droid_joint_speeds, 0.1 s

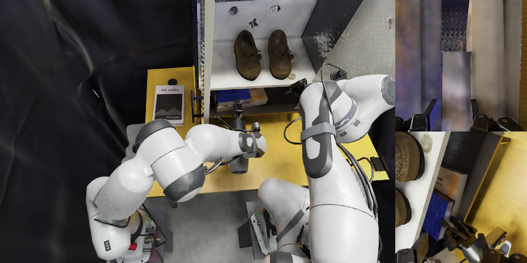R joints -26 -59 2 -158 32 120 29, 360 -354 412, 52 24 -82, -74 -34 -57, 62. L joints -71 34 11 -118 118 112 -69, 510 -199 194, 99 -12 -2, -2 0 -100, 43. Camera -124 8 1118, 47 -1 -88, -6 -100 -2

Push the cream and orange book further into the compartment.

[0.00, 0.00, 0.00, 0.00, 0.00, 0.00, 0.00, 0.30, 0.02, -0.01, -0.01, 0.01, -0.01, 0.05, 0.00, 0.38]
